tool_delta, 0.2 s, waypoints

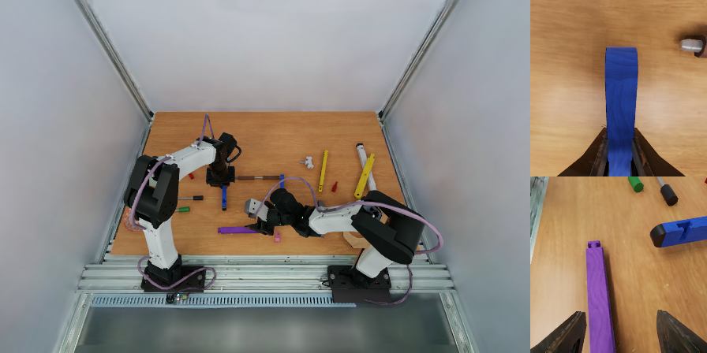R -56 789 286, -83 55 12, 14 0 99, 47. L -160 813 436, 0 100 0, 100 0 7, 14. Camera 858, 0 86 51, 100 0 0

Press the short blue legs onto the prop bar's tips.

R479514487479492522497 L510513512500500509486
